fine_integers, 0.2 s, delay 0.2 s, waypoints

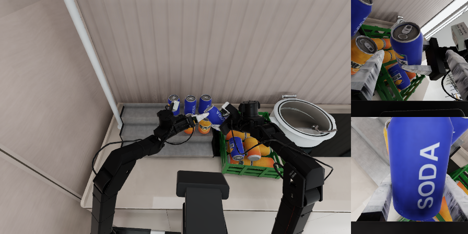R 449 -120 269, 61 57 -55, 74 -66 13, 66. L 430 -32 323, 58 -81 -2, -54 -40 74, 90. Camera -46 46 843, 66 4 -75, 6 -100 -1
44936,-12034,26893,-22806,-11231,-13151,6570,43036,-3178,32340,16865,-971,10456,8968

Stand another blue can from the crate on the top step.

45247,-10414,28493,-22054,-11475,-13796,2502,43069,-3777,30340,17344,-882,10020,9020
